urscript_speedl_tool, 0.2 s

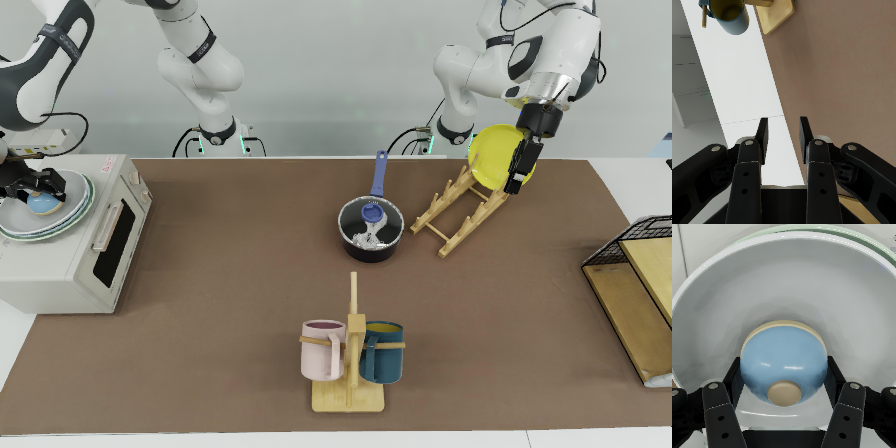R -626 647 530, -2 97 22, -99 1 -13, 64. L 365 577 510, -30 67 -68, 27 74 61, 30. Camera 889, 1 81 59, 100 -1 0

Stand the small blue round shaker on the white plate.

speedl(in_tool([-0.007, 0.013, -0.010, 0.00, 0.00, 0.00]), a=5) # right
rq_move(6) # right
speedl(in_tool([0.000, 0.000, 0.000, 0.00, 0.00, 0.00]), a=5) # left
rq_move(168) # left
